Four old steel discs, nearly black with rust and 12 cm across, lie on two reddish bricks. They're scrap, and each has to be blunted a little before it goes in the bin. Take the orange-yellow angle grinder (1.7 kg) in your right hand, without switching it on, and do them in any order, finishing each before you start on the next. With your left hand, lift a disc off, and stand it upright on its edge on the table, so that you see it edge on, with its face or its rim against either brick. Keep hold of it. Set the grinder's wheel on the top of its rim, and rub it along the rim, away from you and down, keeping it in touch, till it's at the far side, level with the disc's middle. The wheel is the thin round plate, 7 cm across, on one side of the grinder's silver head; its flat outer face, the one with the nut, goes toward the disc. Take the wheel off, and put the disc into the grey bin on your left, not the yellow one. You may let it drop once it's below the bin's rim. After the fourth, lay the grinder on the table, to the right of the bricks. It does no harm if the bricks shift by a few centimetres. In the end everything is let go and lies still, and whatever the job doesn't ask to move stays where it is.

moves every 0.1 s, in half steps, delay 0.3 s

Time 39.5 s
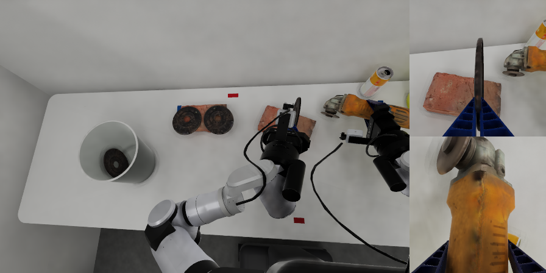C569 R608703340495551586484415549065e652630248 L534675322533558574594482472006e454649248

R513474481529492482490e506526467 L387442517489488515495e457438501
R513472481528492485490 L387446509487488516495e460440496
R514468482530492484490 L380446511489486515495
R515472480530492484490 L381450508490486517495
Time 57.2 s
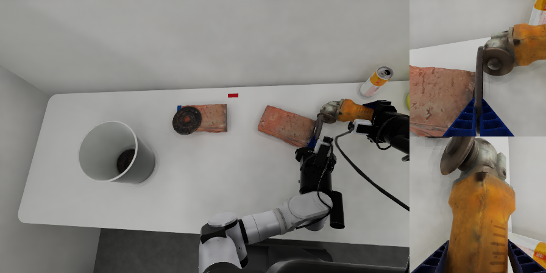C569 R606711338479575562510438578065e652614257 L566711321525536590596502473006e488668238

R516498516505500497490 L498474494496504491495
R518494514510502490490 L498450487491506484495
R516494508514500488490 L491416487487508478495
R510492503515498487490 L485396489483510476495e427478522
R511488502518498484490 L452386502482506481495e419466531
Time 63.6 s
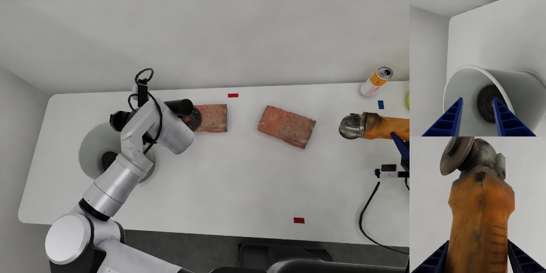C569 R605672312438471573447445435065e656637236 L412661323431561539568573505038e429610244

L574596494502540528500
L570600492503540525500
L563608482503542525500
L557610479503542525500
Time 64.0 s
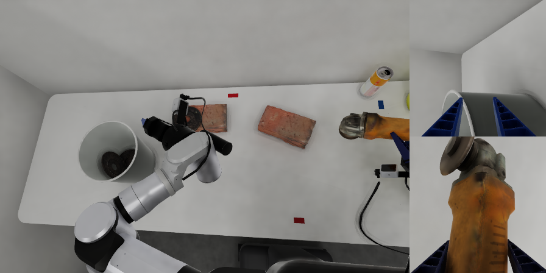C569 R605672312438471573447445435065e656637236 L428672328433541562549587495038e432622245

L548612474497542524500
L543604477499542523500
L532590482499542520500
L527582483497542520500
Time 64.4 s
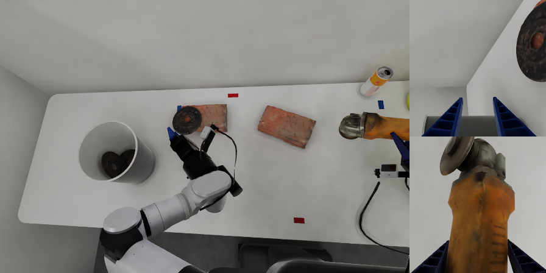C569 R605672312438471573447445435065e656637236 L444695326453526584526595485038e436636240

L513558491497536517500
L508542497495532511500e497504485
L498520504497522507500e494496487
L490512503499514506500
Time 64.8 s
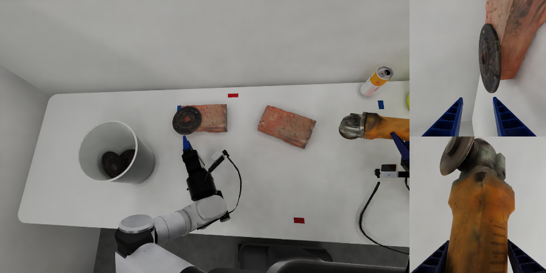C569 R605672312438471573447445435065e656637236 L451710323478522595509597479038e438641236

L495504503501508504500
L493502500
L497498502
L497498502
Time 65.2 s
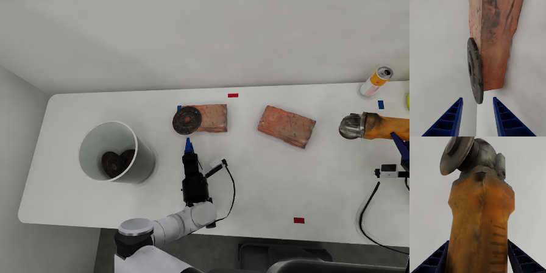C569 R605672312438471573447445435065e656637236 L452714323490522597502597478038e438641235

L496498501
L496500501
hold
hold
hold
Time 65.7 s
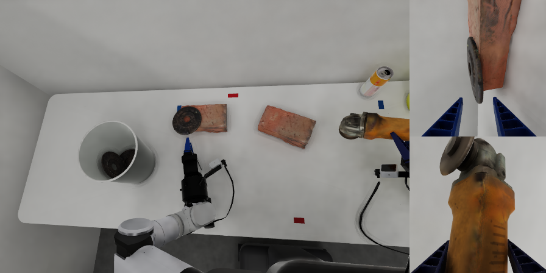C569 R605672312438471573447445435065e656637236 L452713324489522597502598478038e438641235

hold
L499504516
L498508531
L494508543
L491508550499498498500
L492506547
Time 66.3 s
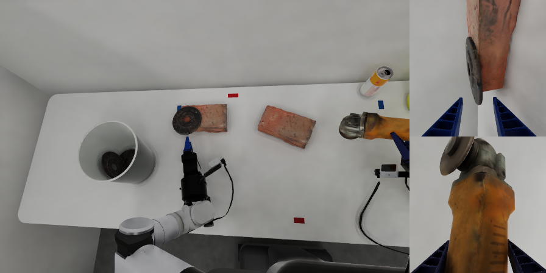C569 R605672312438471573447445435065e656637236 L451714326490523597502597477038e439642236

L495504541
L495504528
L495502521
L497502510502500499462
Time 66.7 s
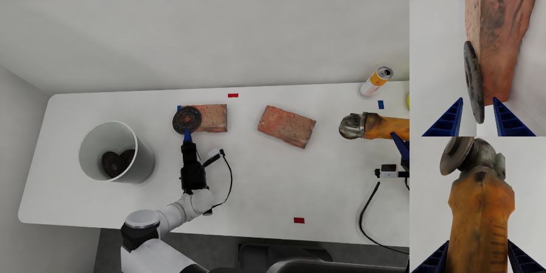C569 R605672312438471573447445435065e656637236 L450716335490523597502597477038e441643240

L499500506502500499462
L500500503500500500476
L500504500499500498487
L502504499499500498487
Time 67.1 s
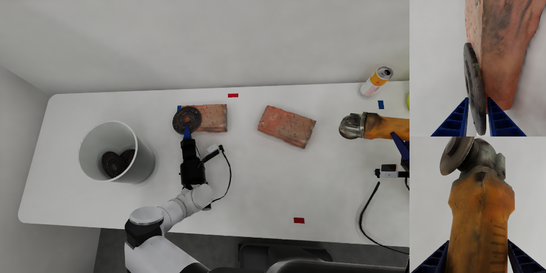C569 R605672312438471573447445435065e656637236 L450716338490522597502597478014e443644241

L502504499498500501487
L502504499
L502504499
L500504497
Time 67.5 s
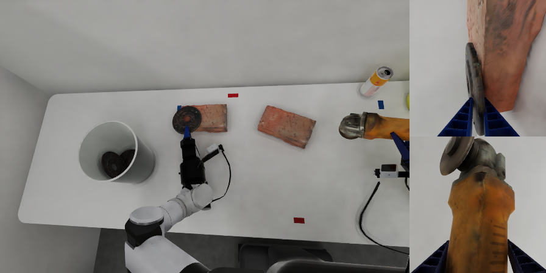C569 R605672312438471573447445435065e656637236 L450716338490522597502598478014e443644241

L500504497
L499482496504494495490
L500462493509490491490
L515442487513486484489
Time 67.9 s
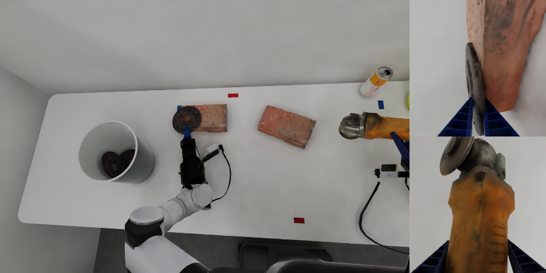C569 R605672312438471573447445435065e656637236 L450716338490522597502597478014e443644241

L533434481514486475493
L574432484513494464495
L597434488513498459495
L618448487509504457495
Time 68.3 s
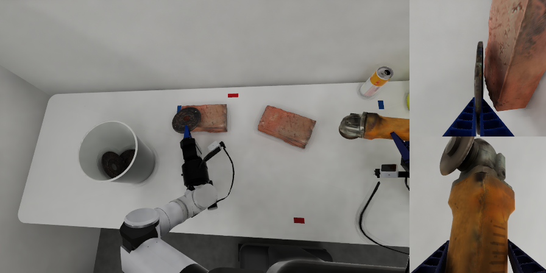C569 R605672312438471573447445435065e656637236 L453706336483517597515598486006e441643240

L623458486504508458495e510520486
L623466484502512457495e512524482
L622468485500514458495
L623472484498514460495
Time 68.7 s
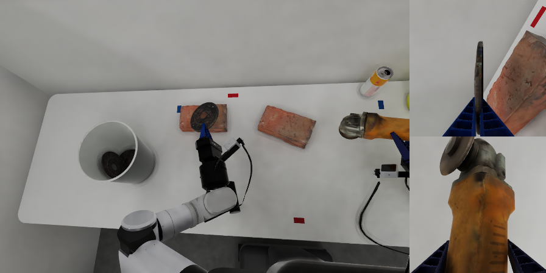C569 R605672312438471573447445435065e656637236 L476697333490516598544589489006e441644239

L625472483497514461495
L624476481495514462495
L624478481495514462495e539540489
L625482480492514461495e547544486
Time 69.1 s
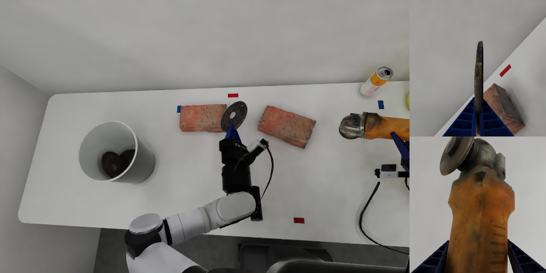C569 R605672312438471573447445435065e656637236 L501692329506520598566573482006e446649237

L620484479491512463495
L621490480489510464495
L625494480487510465495
L624506481485508464495
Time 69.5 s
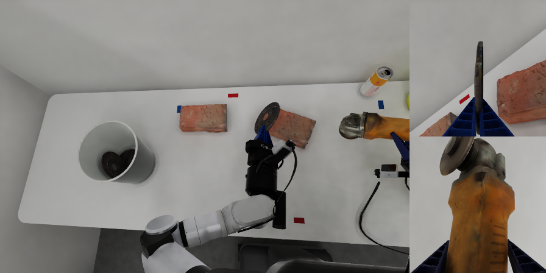C569 R605672312438471573447445435065e656637236 L527690324522522595581550470006e455657237

L619514482483506466495e583542483
L612534485481498469495e595542475
L599552491478492469495
L554570503479484481495
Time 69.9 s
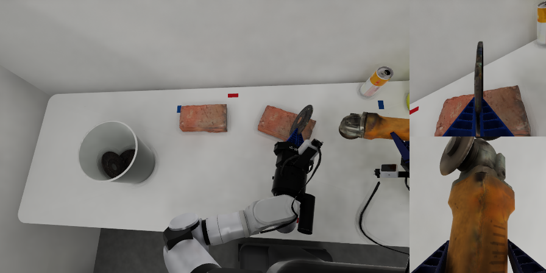C569 R605672312438471573447445435065e656637236 L551690320533525591588526461006e467663237

L513576515483478493495
R491504504 L484562519488478501495
R481506508 L474544516492482503495
R470510514498498501490 L478528511497490502495
